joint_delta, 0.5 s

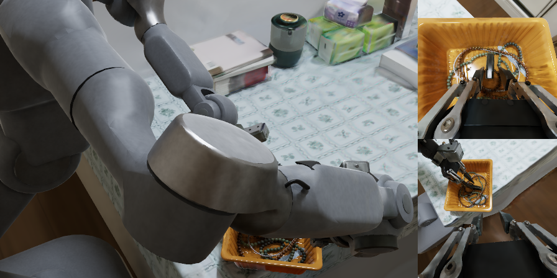R joints 53 1 -117 93 43 -8 -42, 390 -403 173, 25 43 -87, 87 -50 1, 40. L joints 5 -85 75 -78 -93 23 -34, 410 -215 41, 30 -45 -84, -71 -70 11, 35. Camera -126 -854 957, 38 67 -63, 87 -49 0

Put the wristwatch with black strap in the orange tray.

R500500500500500500500501 L499509499486500501495501
